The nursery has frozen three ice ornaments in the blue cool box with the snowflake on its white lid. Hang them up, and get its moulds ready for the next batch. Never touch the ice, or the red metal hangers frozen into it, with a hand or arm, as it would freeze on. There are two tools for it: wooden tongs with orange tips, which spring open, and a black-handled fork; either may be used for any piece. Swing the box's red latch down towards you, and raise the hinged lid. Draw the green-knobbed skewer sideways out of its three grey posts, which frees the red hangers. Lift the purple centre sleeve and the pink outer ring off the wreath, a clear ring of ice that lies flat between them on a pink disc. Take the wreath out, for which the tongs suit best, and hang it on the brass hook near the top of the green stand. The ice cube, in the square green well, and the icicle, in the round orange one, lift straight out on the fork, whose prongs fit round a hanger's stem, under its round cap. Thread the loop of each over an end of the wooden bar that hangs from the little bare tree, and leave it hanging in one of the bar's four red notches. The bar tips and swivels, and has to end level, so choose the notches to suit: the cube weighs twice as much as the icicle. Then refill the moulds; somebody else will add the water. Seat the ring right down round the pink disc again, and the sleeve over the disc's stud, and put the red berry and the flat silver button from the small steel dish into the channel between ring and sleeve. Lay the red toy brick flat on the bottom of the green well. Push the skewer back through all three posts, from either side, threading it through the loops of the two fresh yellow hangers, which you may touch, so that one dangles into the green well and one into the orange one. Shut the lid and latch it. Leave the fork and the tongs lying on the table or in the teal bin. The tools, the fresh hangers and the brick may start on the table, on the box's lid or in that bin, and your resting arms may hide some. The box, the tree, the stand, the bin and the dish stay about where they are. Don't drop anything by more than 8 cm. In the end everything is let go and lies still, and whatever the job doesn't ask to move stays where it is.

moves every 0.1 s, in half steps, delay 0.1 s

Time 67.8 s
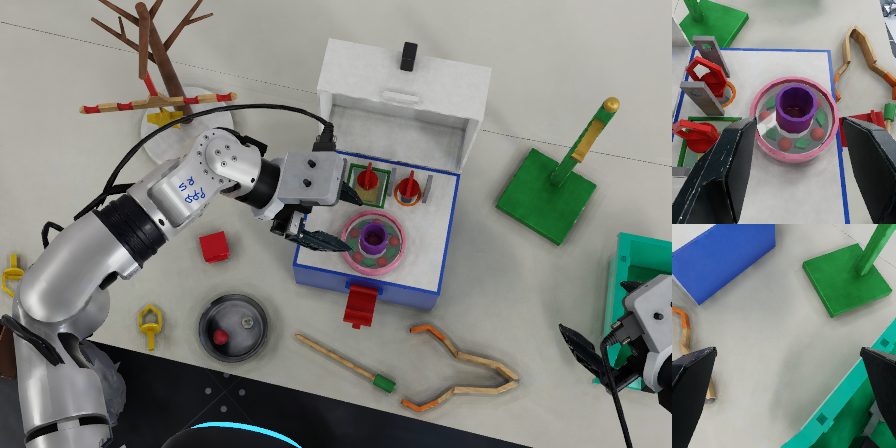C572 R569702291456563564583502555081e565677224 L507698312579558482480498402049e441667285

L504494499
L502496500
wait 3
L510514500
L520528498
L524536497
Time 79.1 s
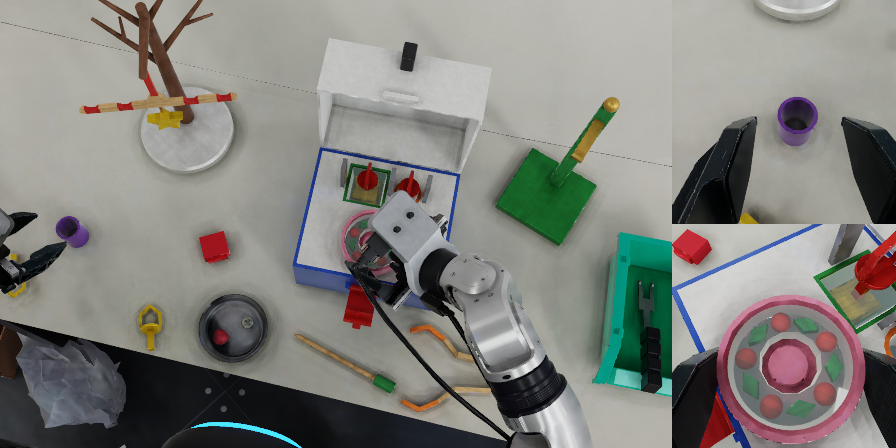C572 R510711312443566549566502575072e552689252 L417718317554558561576499435049e408668255

R500478500
R500476502
R498474502
R498472502
R498472500
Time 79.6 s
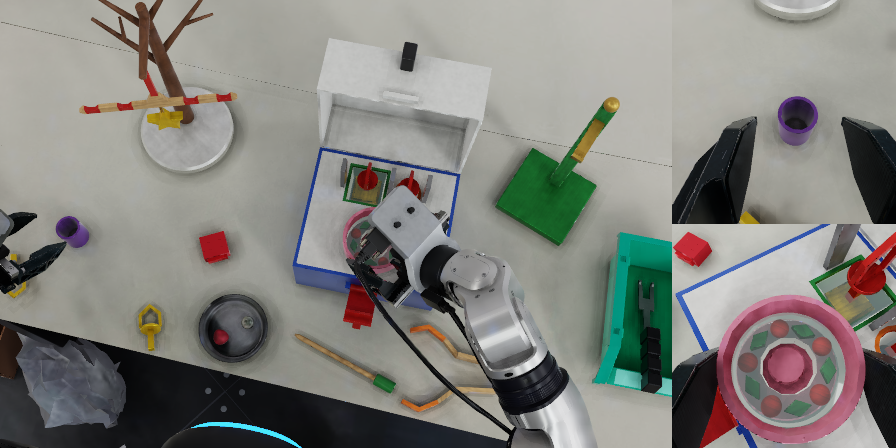C572 R511708312444567549567502574072e552688253 L416718317554558561576499435049e408668255

R500476500
R498482500
R498486500
R496486501
R496486501
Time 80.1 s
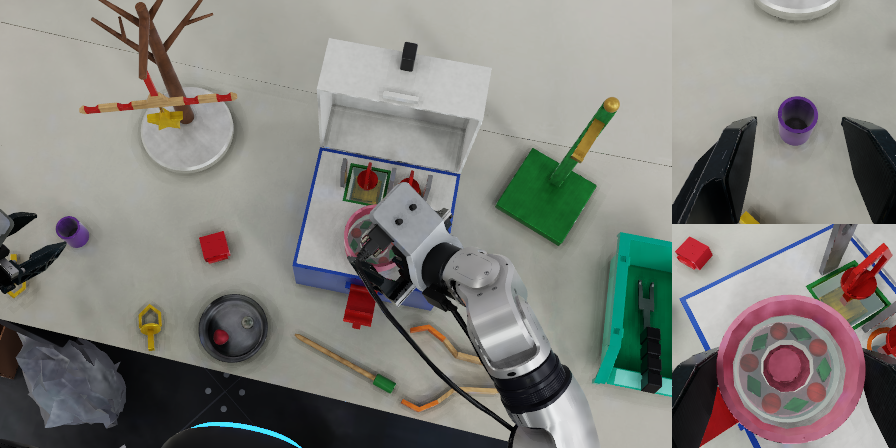C572 R511706312444567549567502574072e552687253 L416718317554558561576499435049e408667255

R496488503
R498492500
R500494500
R500496500
hold
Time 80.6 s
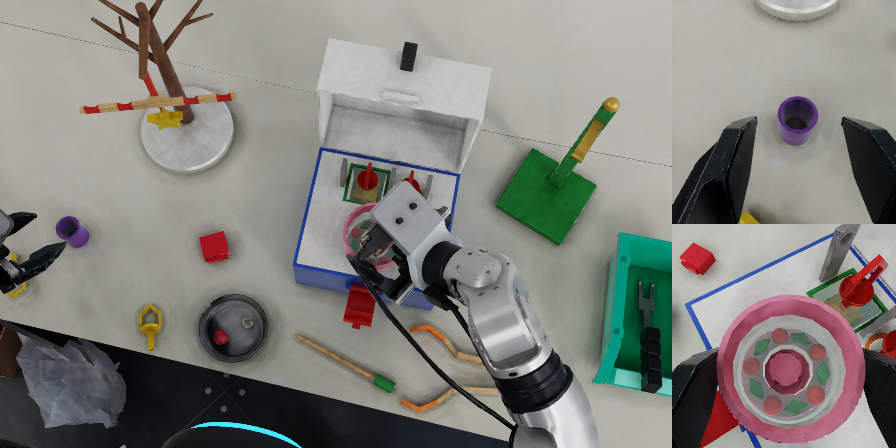C572 R511705313443566549567502575072e553686253 L416718317554558561576499435049e408667255

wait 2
R509484494502504502490
R520466486502506502490
R542462474504514501490
R556468465504518501490
R556470465506518501490
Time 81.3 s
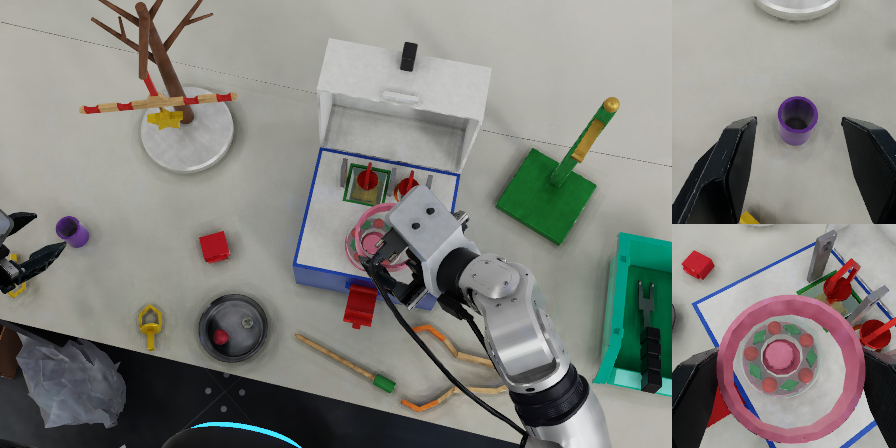C572 R516699310445564553570500571072e555685251 L416718317554558561576499435049e408667255

R563478478506520501490
R573488486504524499490
R578496491504526499490
R576508504504528497490
R576522514501528496490e512494465
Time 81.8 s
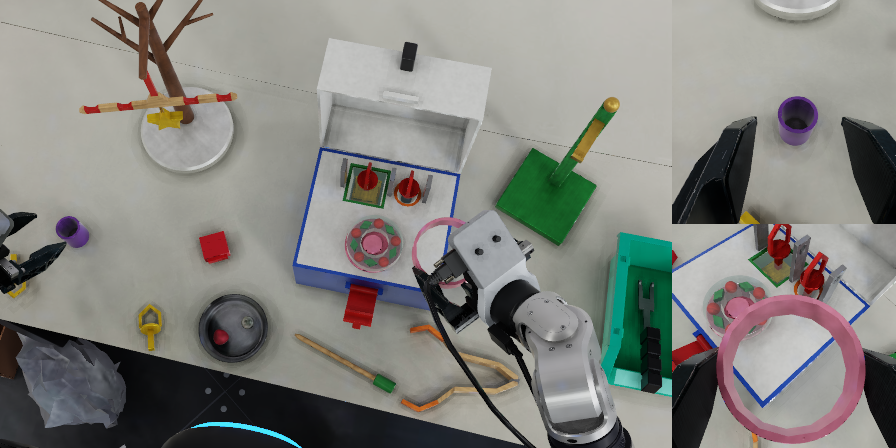C572 R530696305455562564581498558072e560685241 L416718317554558561576499435049e408667255

R579530519499530494490e509494474
R575544518497530496490
R565558518494528499490
R565560518495530497490
R556568514494530499490
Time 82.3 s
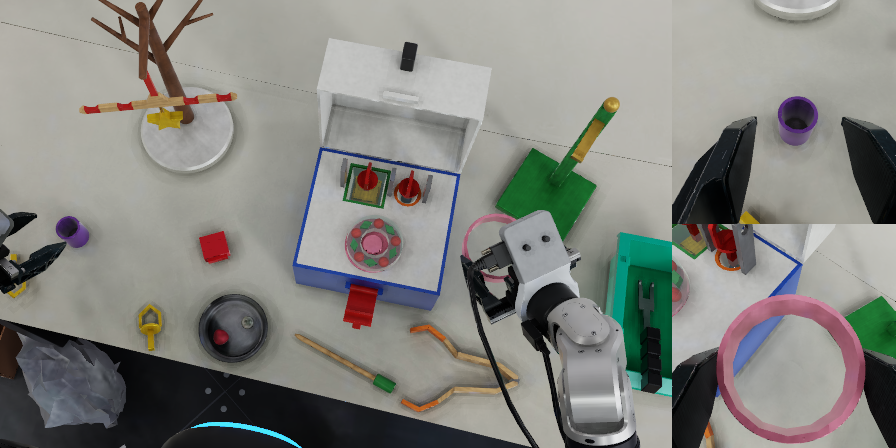C572 R547704310472563572592496539072e560687236 L416718317554558561576499435049e408667255

R551578511494530501490
R546578507494530503490
R540578505494528503490
R531574502494524503490
R525566501494520501490
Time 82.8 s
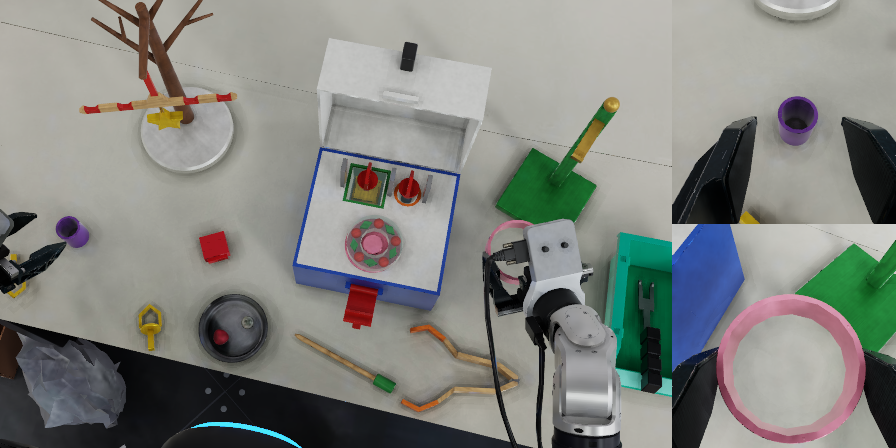C572 R554718312484564575598500520072e557693235 L416718317554558561576499435049e408667255

R518546499496512499490
R511542496496506499490
R507540495
R503542493496502499490
R503536493
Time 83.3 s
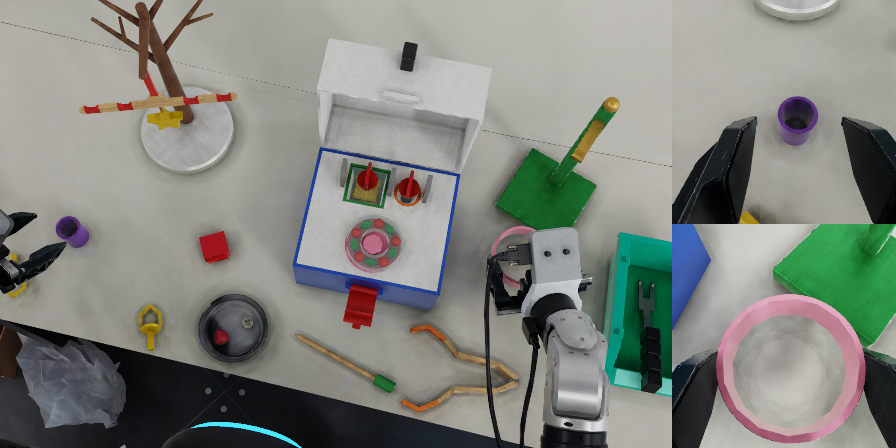C572 R557726313489565576599502512072e554697235 L416718317554558561576499435049e408667255

R500530492
R500528492
R498528492
R498528492
R498528492
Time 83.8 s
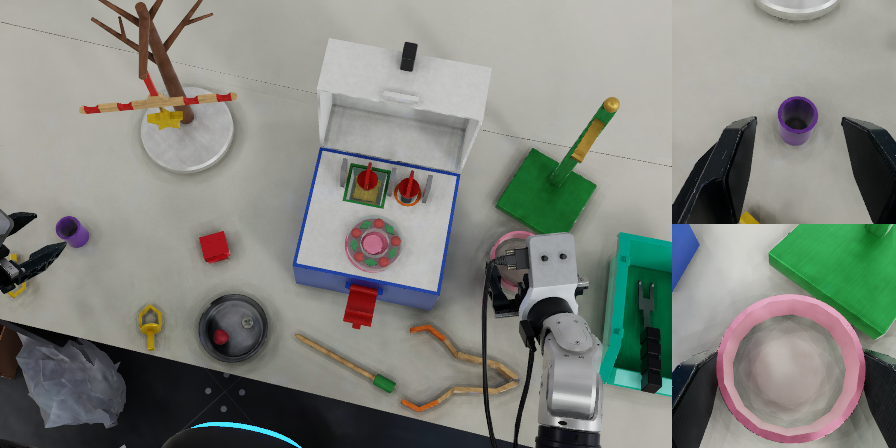C572 R557730312490565576599501512072e553698235 L416718317554558561576499435049e408667255

R498524492
R498518492
R498514492496500499514
R497512493496500499511
R497512493496500499508
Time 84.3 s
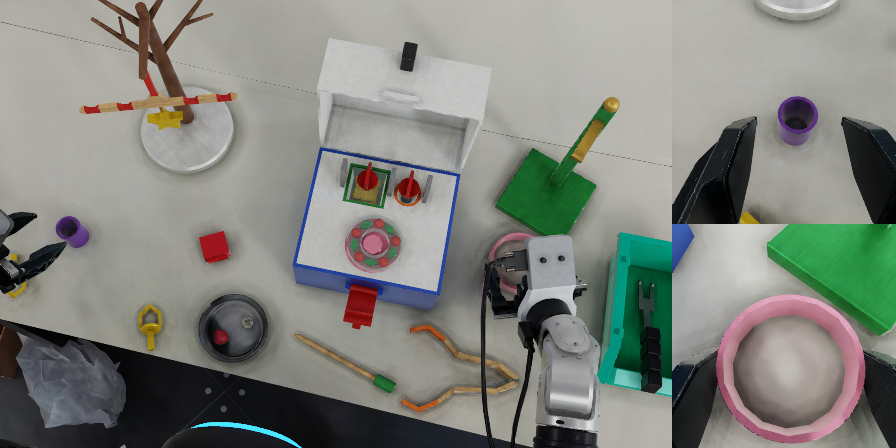C572 R557732312490565576599501512076e553699235 L416718317554558561576499435049e408667255

R497512493
R497510494
R499506496
hold
hold
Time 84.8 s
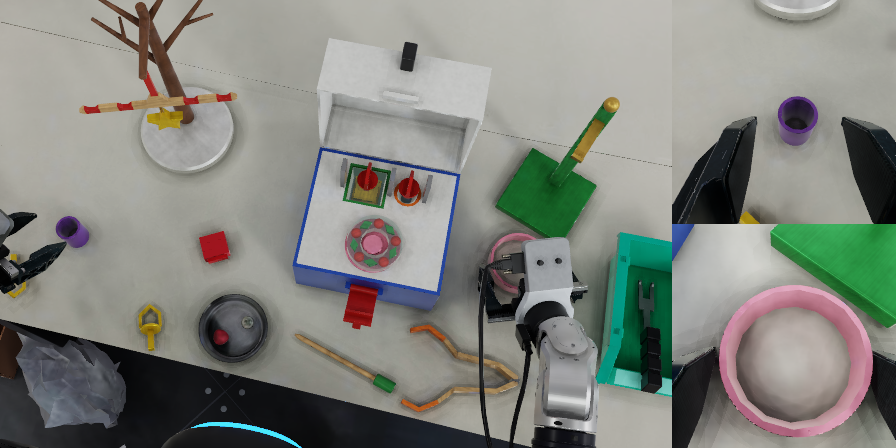C572 R557734312490566575599501512081e553699234 L416718317554558561576499435049e408667255

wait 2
R501478494
R502456487
R502436481500494500500
R500428480500490500500
R495440474496476499500
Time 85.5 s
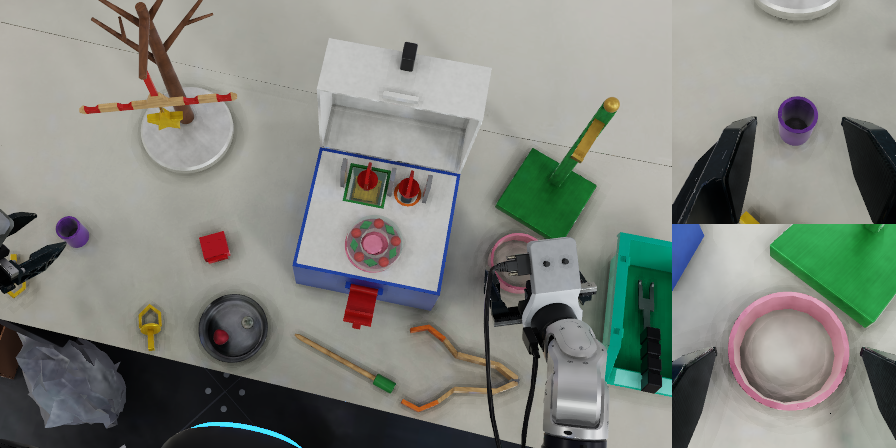C572 R558727309490567574599499514081e555696233 L416718317554558561576499435049e408667255

R491454473493466497500
R490468471491460494500
R484478472491458496500
R488482472493458493493
R492484471495458493493
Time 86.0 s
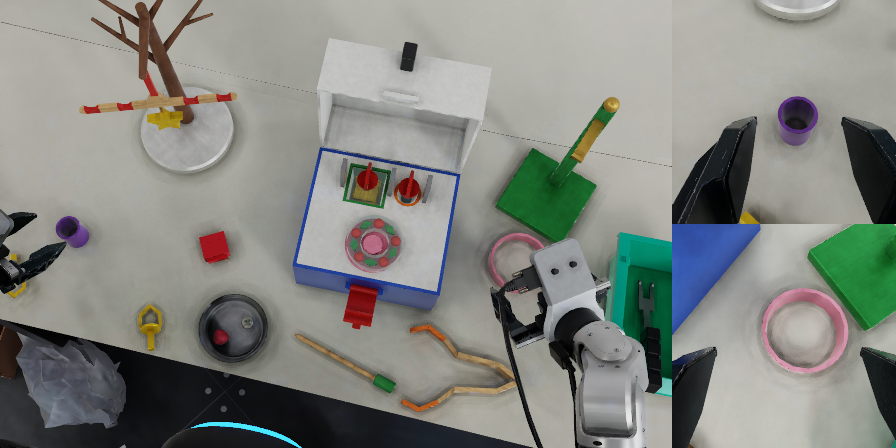C572 R555718302472573563590497543078e562685230 L416718317554558561576499435049e408667255

R492488469497458493493
R492492467495458493500
R492494467496458491494
R492494467496458491500
R491496465496458491494
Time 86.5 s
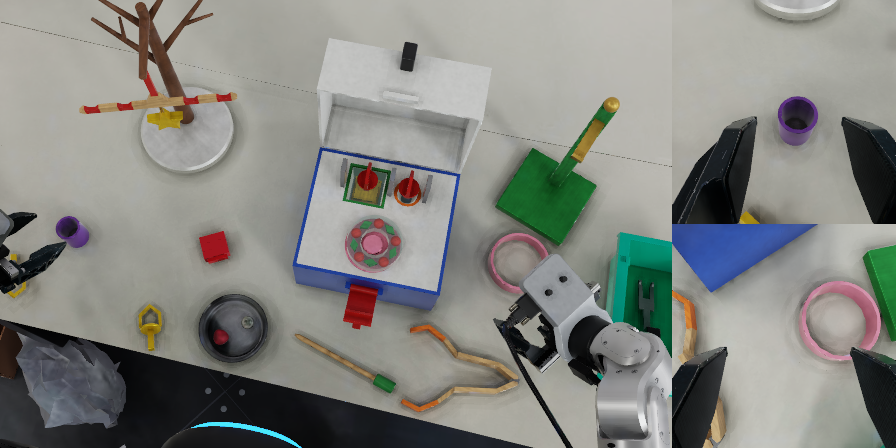C572 R552716295457577548570495571067e564679228 L416718317554558561576499435049e408667255

R491498463494460491500
R490502461494458491500
R490506457492458491500
R489512453490460492500
R491514455491464494500
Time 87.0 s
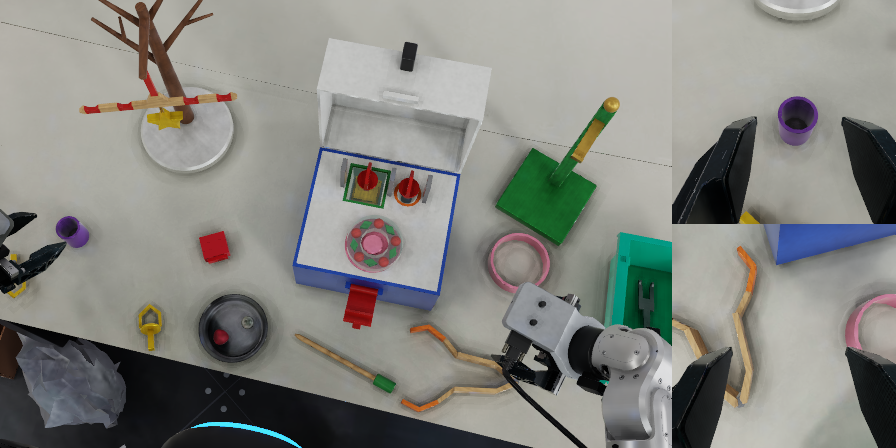C572 R548717285449582527542496591063e565677228 L416718317554558561576499435049e408667255

R496510468493474495500
R499510476495480497500
R502512477495484497500
R500510480496486499500
R501510482496490499500
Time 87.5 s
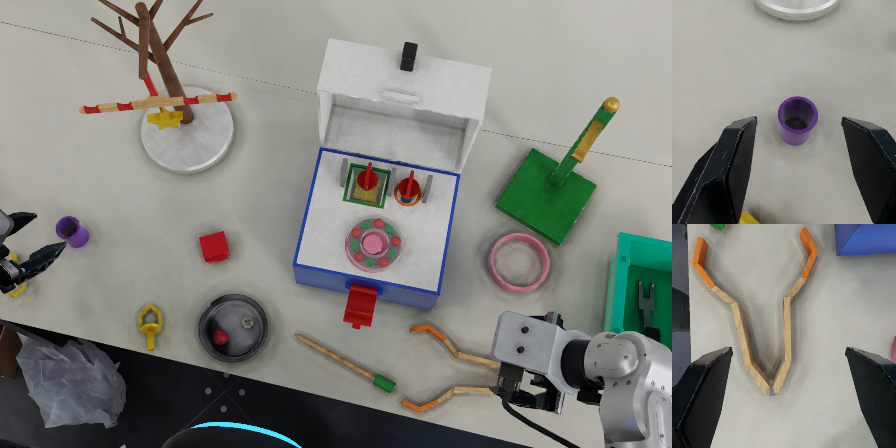C572 R546720279448584514526499597063e565677227 L416718317554558561576499435049e408667255

R502508487498492498500e502486500
R502508487498494498500e502484502
R500506488498494500500
R498506490498494502500
R501504494
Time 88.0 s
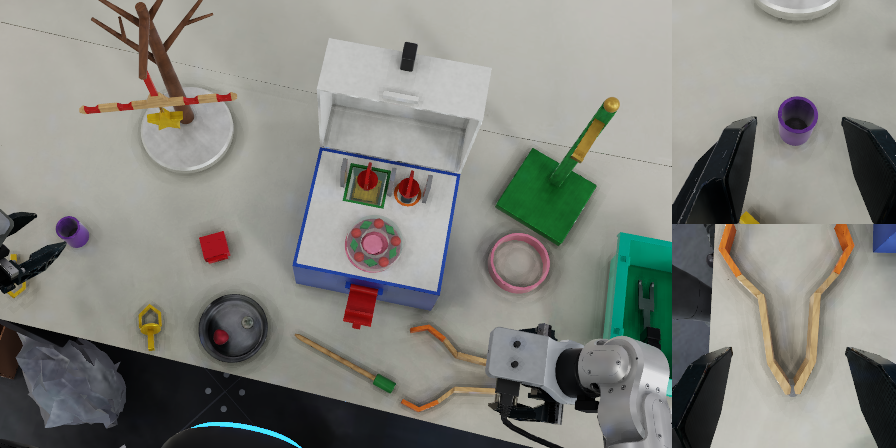C572 R546722276448585508518502598063e565675227 L416718317554558561576499435049e408667255

R504500497
R506500499
R506498501
R507498503
R507498503
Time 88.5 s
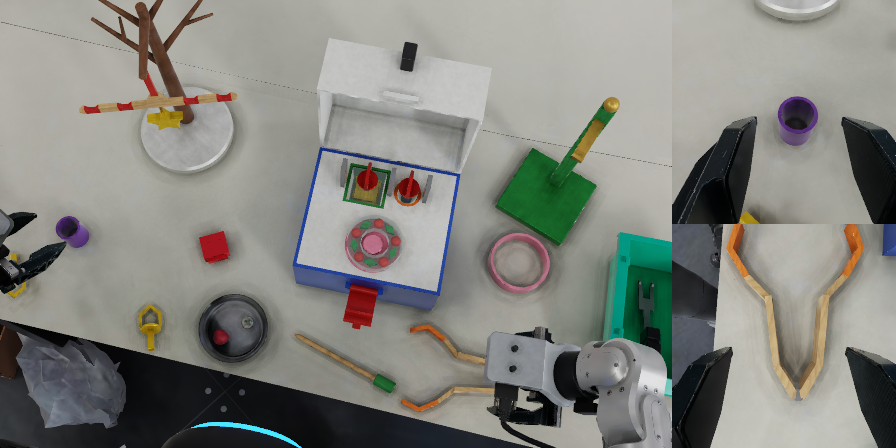C572 R545723275448585506516502599063e565675227 L416718317554558561576499435049e408667255

R505498503
R502496502
R500496502
hold
hold
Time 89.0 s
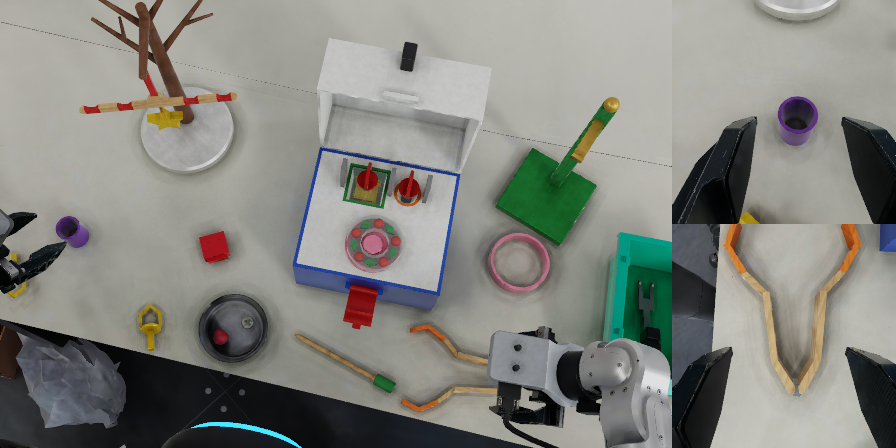C572 R546723275448585507517502599063e565676227 L416718317554558561576499435049e408667255

hold
R493514505500498500500
R484528511500496498500
R482536512
R487536505499496496500
R492526502
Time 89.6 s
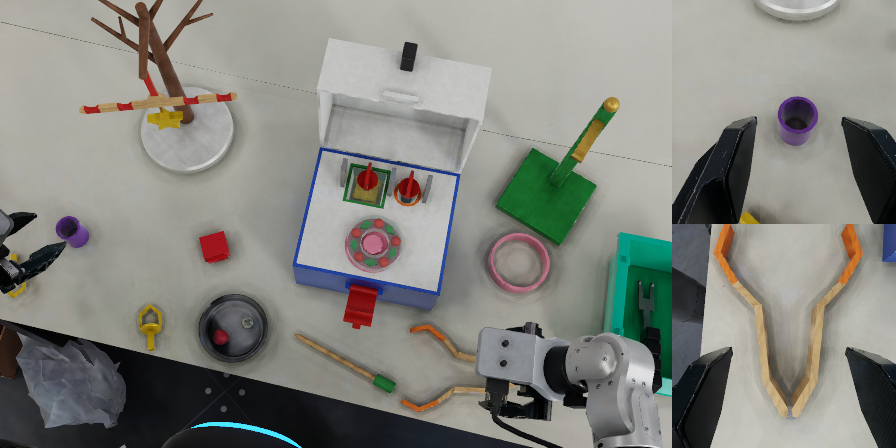C572 R543726277447585506515502599063e564678229 L416718317554558561576499435049e408667255

R492522502
R493520503
R492520502
R496514501e501498506
R494512501
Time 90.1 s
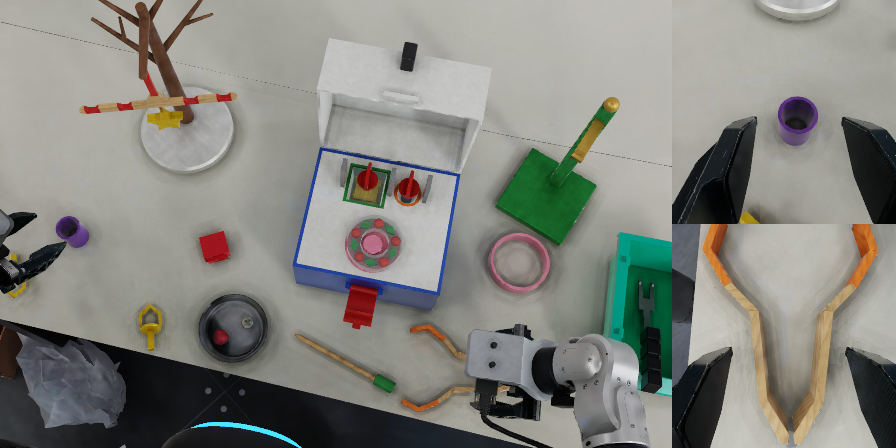C572 R542731277448585506514502599063e564681230 L416718317554558561576499435049e408667255

R492514500
R490518502
R492514502
R496510501
R498504500
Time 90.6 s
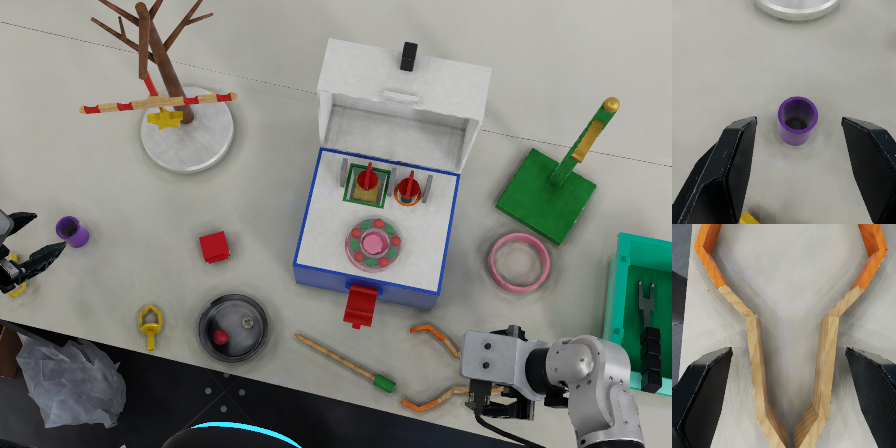C572 R541733277448585506515502599063e563681230 L416718317554558561576499435049e408667255

R498504500500498498472
R498504500500498498472
R498504500500500500485
hold
hold
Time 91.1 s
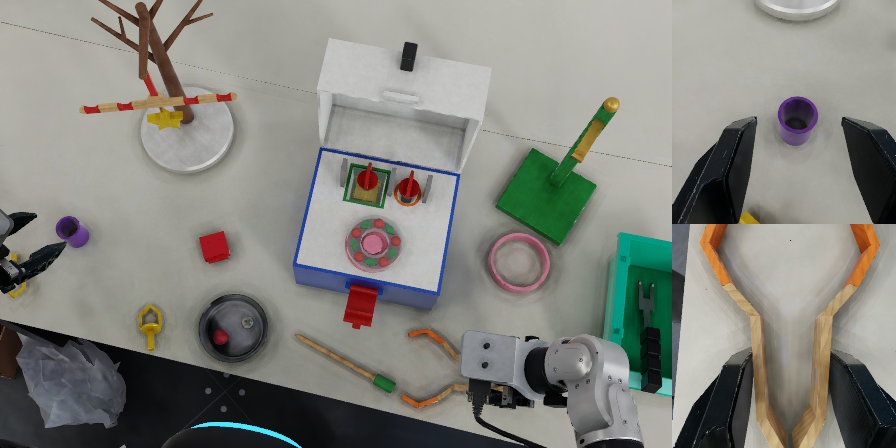C572 R541733277449586506514502599037e563681230 L416718317554558561576499435049e408667255

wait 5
R500478498
R500456498
R492430489496504499500
R484416483494510499500
R471406467485522499500
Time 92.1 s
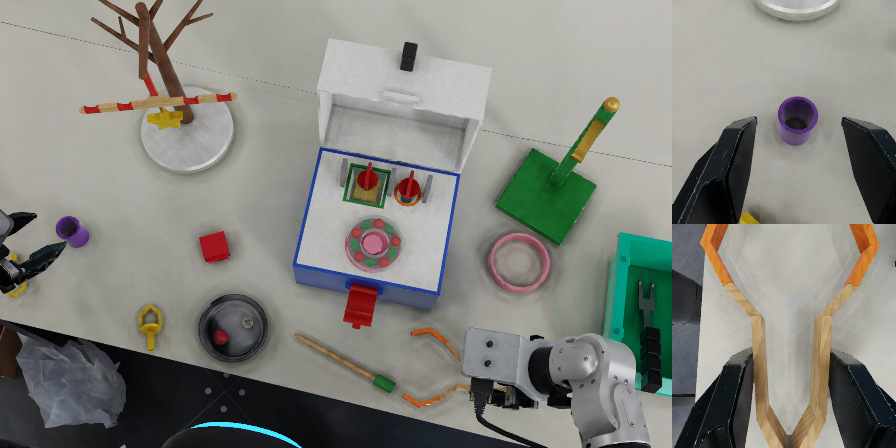C572 R541727276450586505517504598037e564676229 L416718317554558561576499435049e408667255

R462402461480530500500
R457396476482536503500
R454394493487538507500
R448406526502538510500
R444418547510538510500
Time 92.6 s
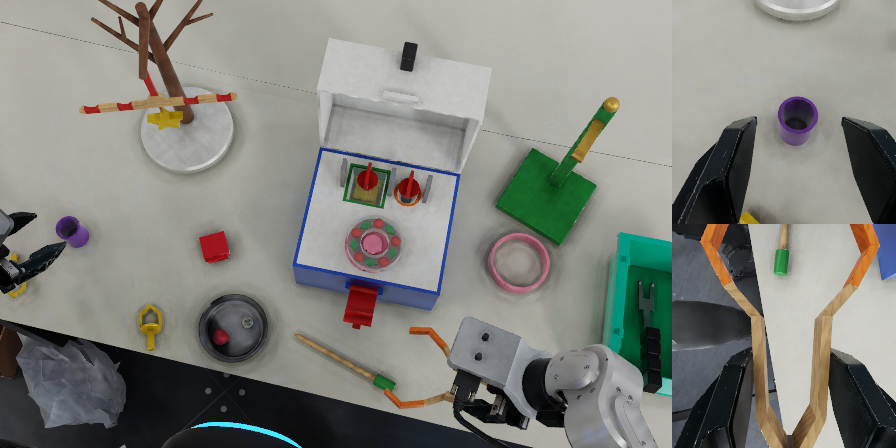C572 R534706271452587508541514590037e564659226 L416718317554558561576499435049e408667255

R449454561514536508500
R462492554504536501500
R473508548502530498500
R487512547501526494500
R499516545498522492500
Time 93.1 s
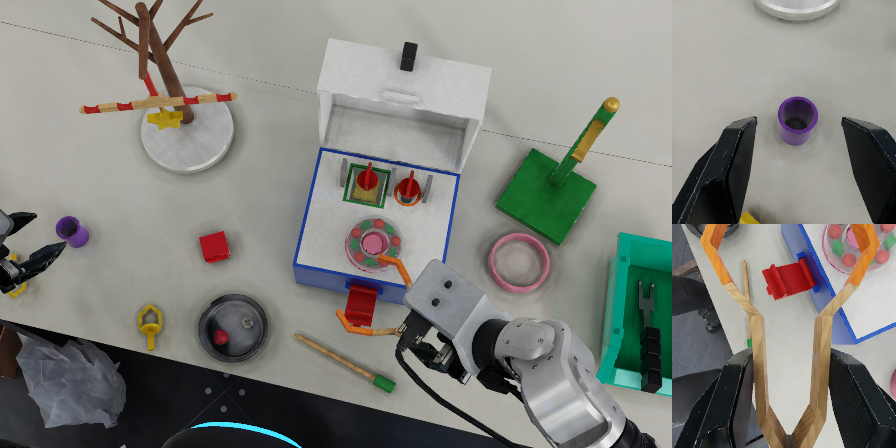C572 R522697285452583529560507580037e564667238 L416718317554558561576499435049e408667255

R502514544501518494500e489500537
R503510538501514494500e490490524
R500506531502512498500
R495504525502508500500
R498500521502506500500
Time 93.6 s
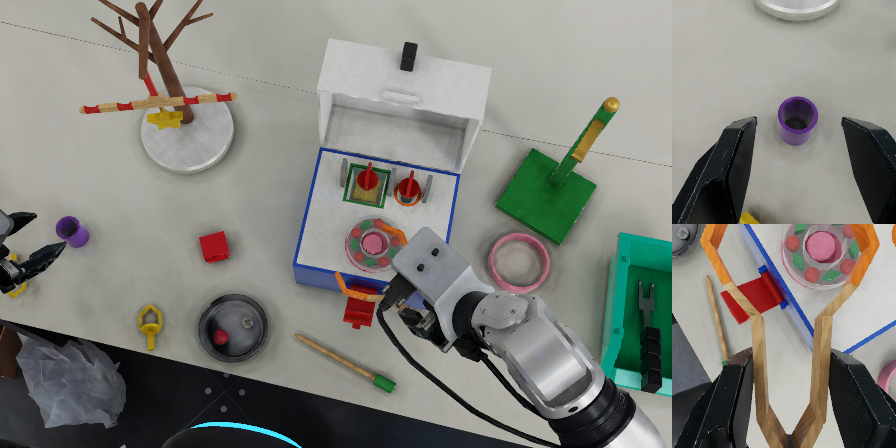C572 R521702294460585533569504572037e562668247 L416718317554558561576499435049e408667255

R500496522504506497500e497482507
R502496522504506497500e499476504
R498498519
R498500519502504502500
R499494515
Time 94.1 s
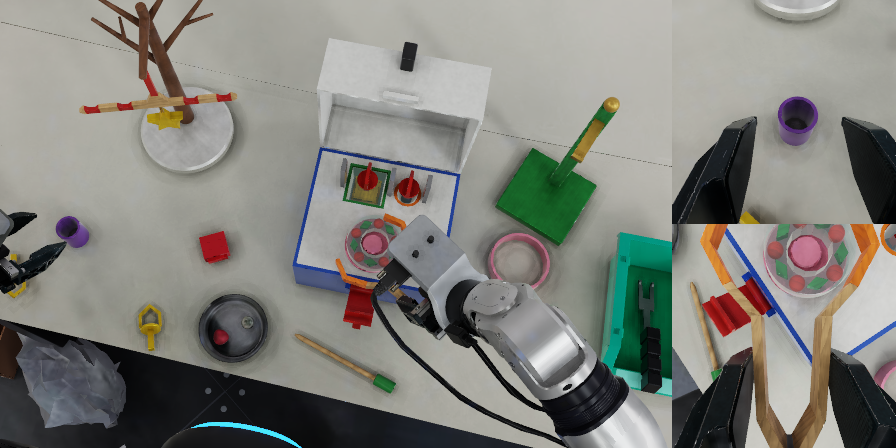C572 R521703297463586534571503570037e561667249 L416718317554558561576499435049e408667255

R500488512
R500486508
R500486508
R498486509
R498486509
R499490506
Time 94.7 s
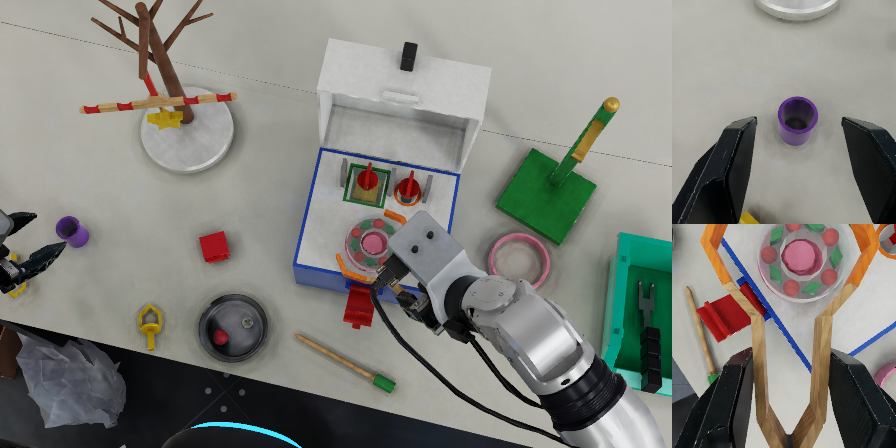C572 R521703298463586535572502569037e560667249 L416718317554558561576499435049e408667255

R498494502
R500494502
R500496502
hold
hold
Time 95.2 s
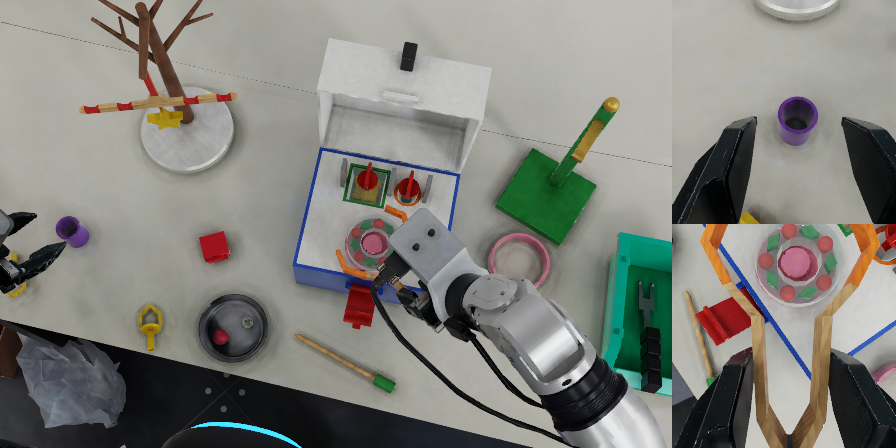C572 R521702298463585537572501569037e560667249 L416718317554558561576499435049e408667255

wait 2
R503514506
R504524511
R506528511
R505528505
R505526503
R502524502
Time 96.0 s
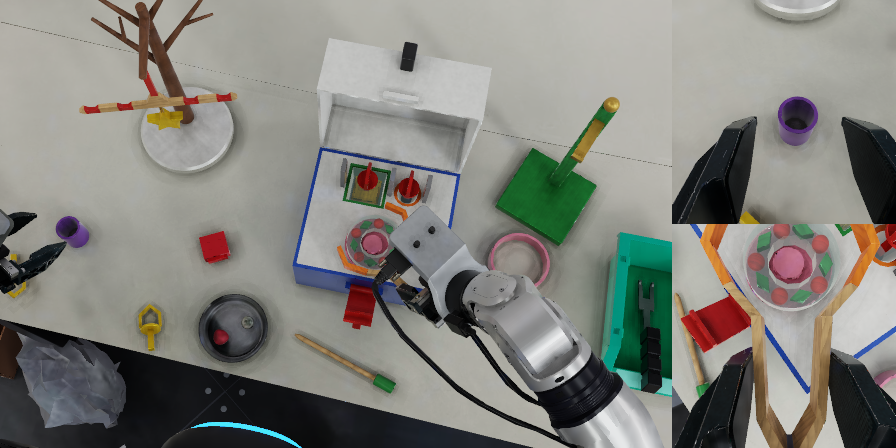C572 R522705300463585537572501569037e560669249 L416718317554558561576499435049e408667255

R502518500498500500500
R502518498e503498495
R502522498e503498495
R502524498
R498516498
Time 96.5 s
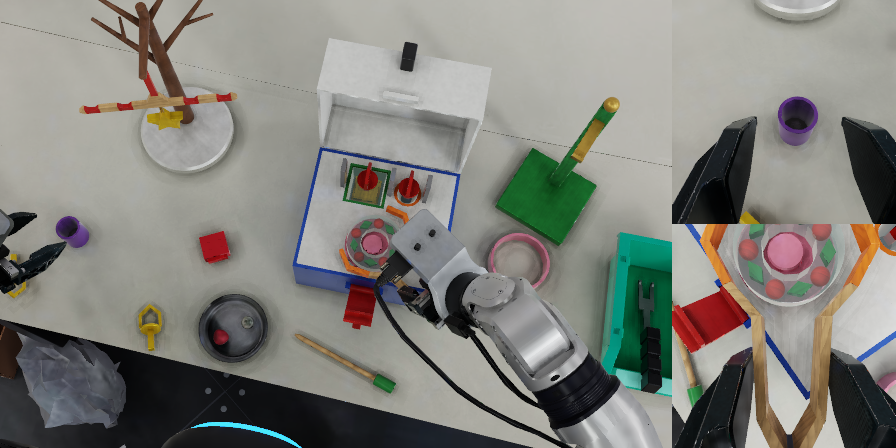C572 R522709301463585537572501569037e561669249 L416718317554558561576499435049e408667255

R502512498
R501510496
R501508496498502500463
R501508496498502500463
R501506496498500500470
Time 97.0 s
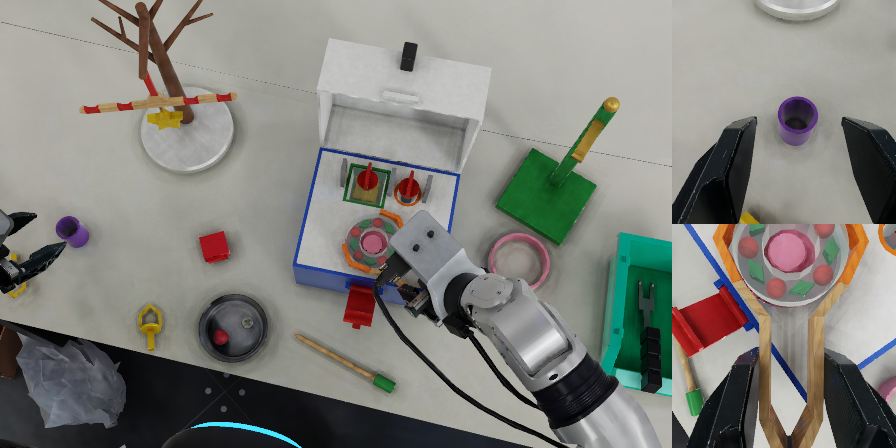C572 R522710301462584538572501569031e561670249 L416718317554558561576499435049e408667255

R501506496498500500470
R501506496498500498470
R501504496
R501504496
R502504498
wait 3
R500486498
R500468498
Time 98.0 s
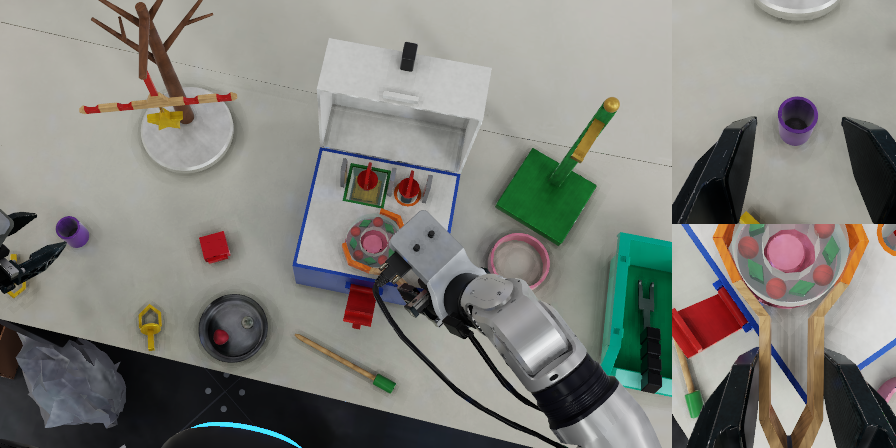C572 R522710301462585538572501569031e561669249 L416718317554558561576499435049e408667255

R502448500504498497490
R503428504511494496490
R507428507524488489490
R505436505533480483490
R514446510539478478490
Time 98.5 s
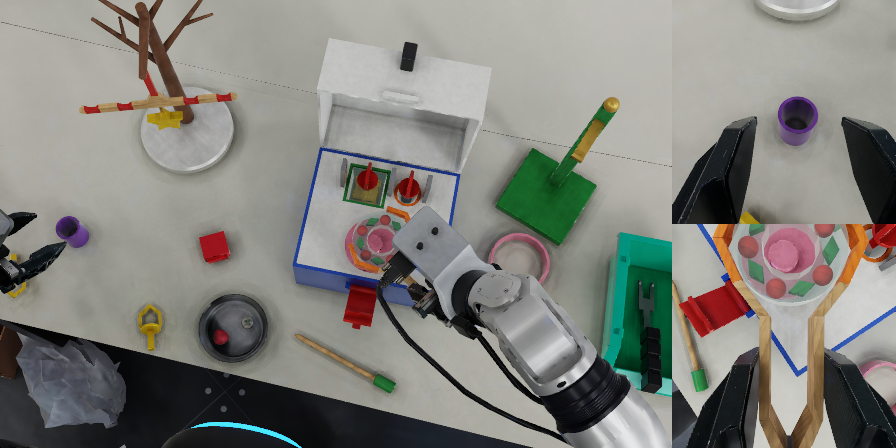C572 R524701299467586538569494572030e561664248 L416718317554558561576499435049e408667255

R517444513542478476490
R523448514542478474490
R527452513539480472490
R531458514539482470490
R537464513537482468490
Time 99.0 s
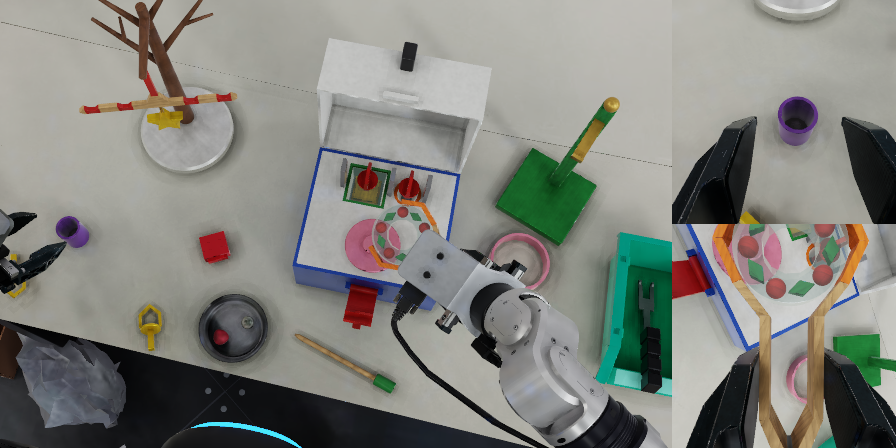C572 R532692300479580557553460575030e563658238 L416718317554558561576499435049e408667255

R541466514536484467490
R541464514536484467490
R541466514536486465490
R544468518536486465490
R542470518536486463490
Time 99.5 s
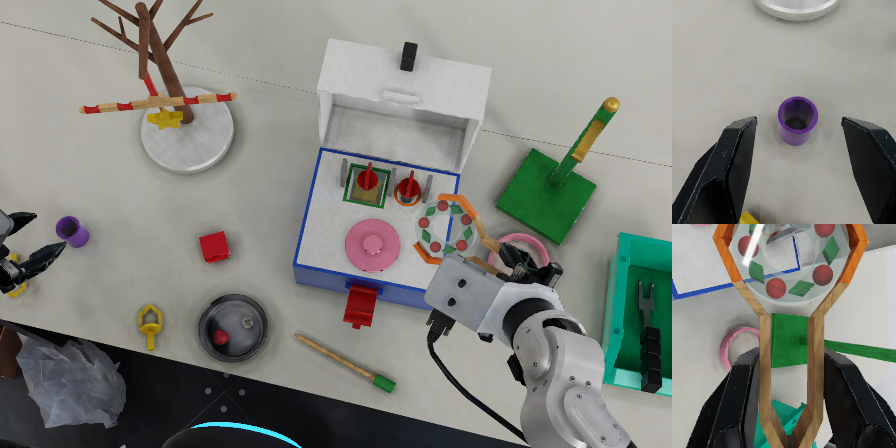C572 R542688301493570571535435568030e563654229 L416718317554558561576499435049e408667255

R543470520534488463490
R545468520533488461490
R545470520531490461490
R547472521533490461490
R547474521531488461490
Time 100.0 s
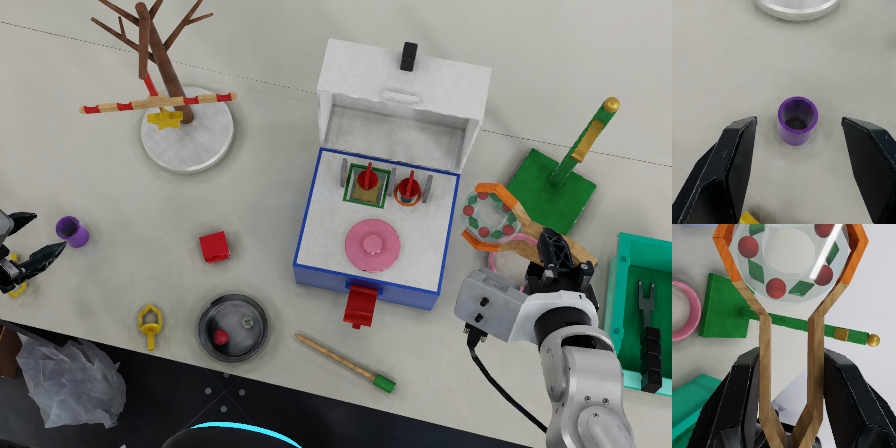C572 R554684305506552585507414551030e562650223 L416718317554558561576499435049e408667255

R551474523531488461490
R549474521530488466490
R536480516524490475490
R529484513519492480490
R525484512515492485490
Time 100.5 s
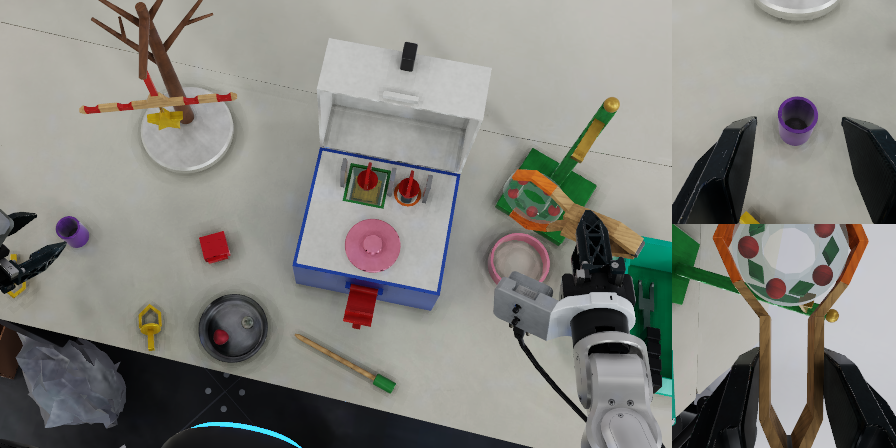C572 R563682308510535593486408536030e562650223 L416718317554558561576499435049e408667255

R525486512514492487490
R520486508512494489490
R516488507510494490490
R515488505510494490490
R516488507511494492490
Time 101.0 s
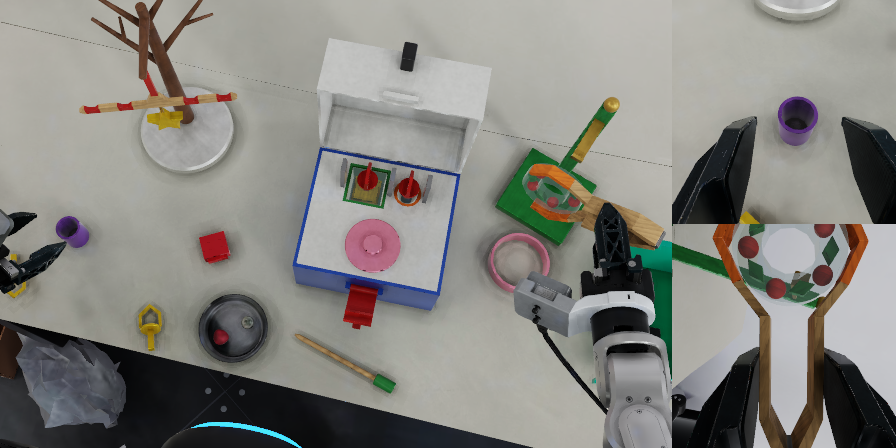C572 R568681310508526596476407528030e563652224 L416718317554558561576499435049e408667255

R515488505511496492490
R511488504507496495490
R505490503505496495490
R500490502
R498490500
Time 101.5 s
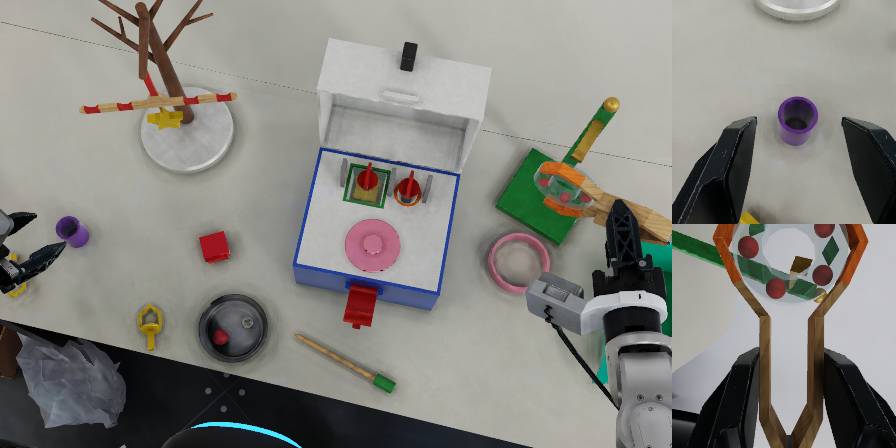C572 R570681311508523597473407524030e563653224 L416718317554558561576499435049e408667255

R500490500
R500490500
R500490500
R500492500
R500494502
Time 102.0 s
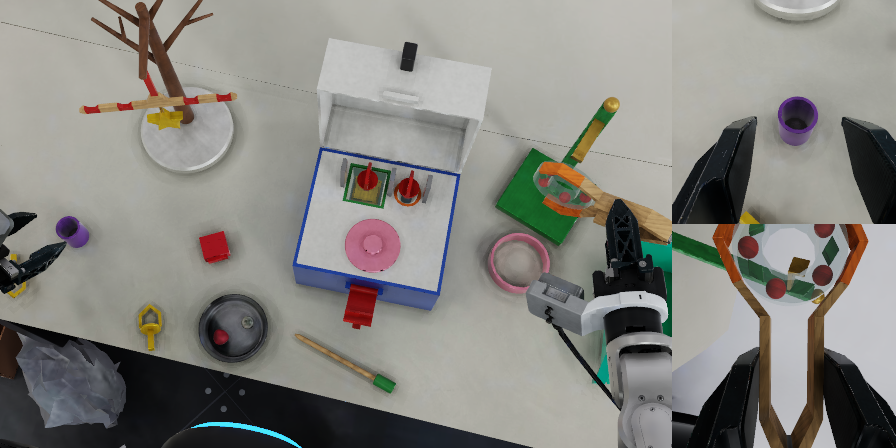C572 R570680310507522597472407523030e563653224 L416718317554558561576499435049e408667255

hold
hold
hold
hold
R505496513500502502490
R510490529
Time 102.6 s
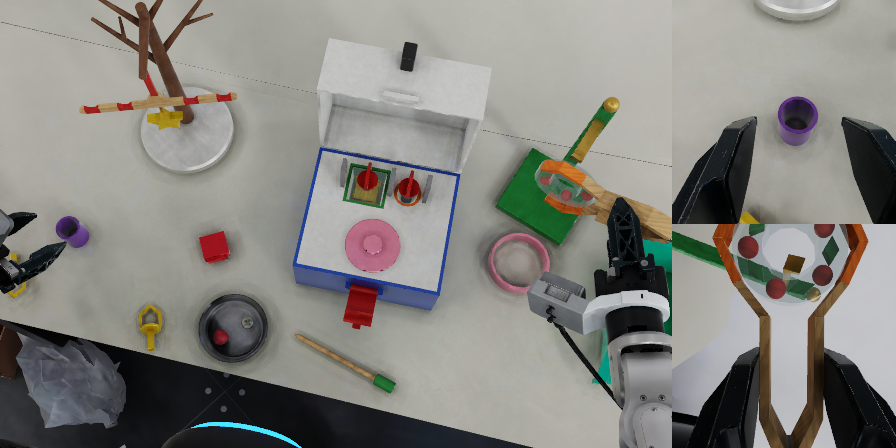C572 R570680311507522597472407523030e563653225 L416718317554558561576499435049e408667255

R519490537
R523490534
R518494521
R516496517
R514496518
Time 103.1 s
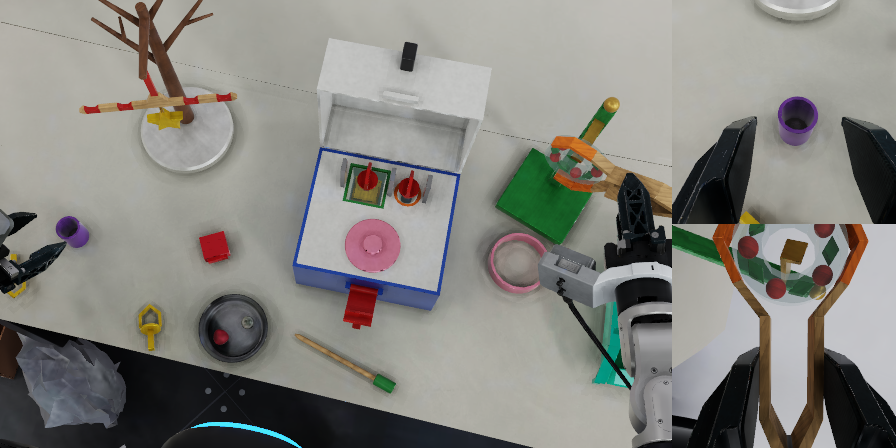C572 R573679317508522597473407523030e564658229 L416718317554558561576499435049e408667255

R512498518
R509496513
R504500509
R502504508
R502506508
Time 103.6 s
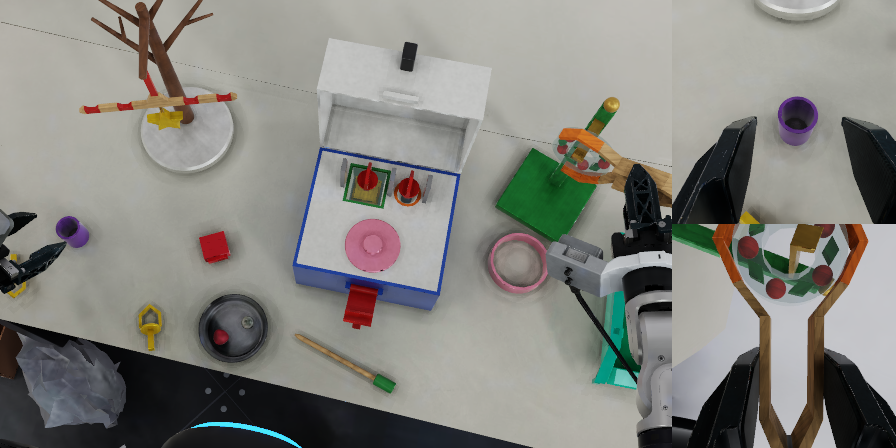C572 R576681320508522597473407524030e565660232 L416718317554558561576499435049e408667255

R501508506
R500506502
hold
R498502500500500500514
R498500500500500500505
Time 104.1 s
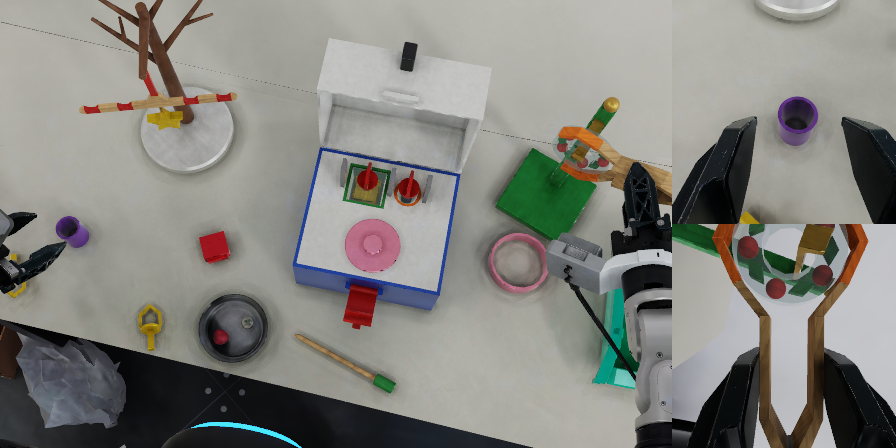C572 R576682321508521597473407523031e565661233 L416718317554558561576499435049e408667255

hold
hold
hold
hold
hold
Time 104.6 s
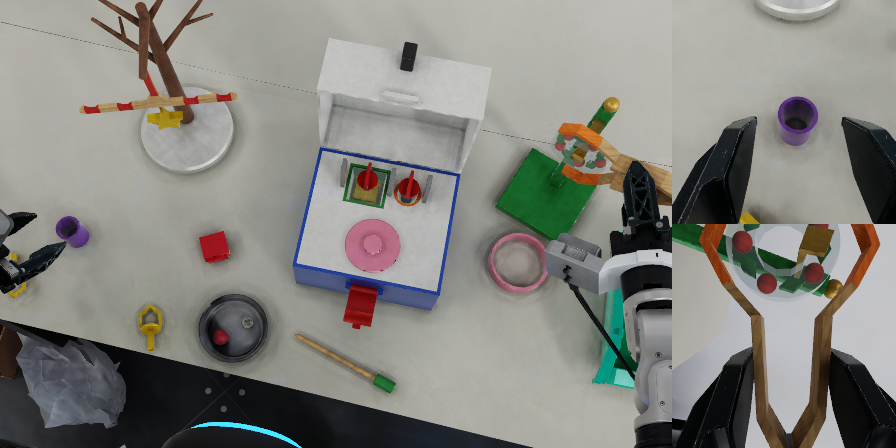C572 R576682321508521597472407523037e565660231 L416718317554558561576499435049e408667255

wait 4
R488500480
R474500460
R459504445499500504500
R450510440498502509500
R454520444492510520500
R460530449485516529500
